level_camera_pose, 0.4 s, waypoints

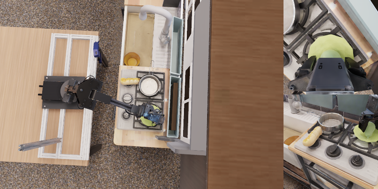R 47 981 27, -7 99 8, 71 10 -69, 55. Camera 1033, 0 99 13, 100 0 0
R512745257493599508571510431055

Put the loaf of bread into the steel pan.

R507734264496600506556507418056
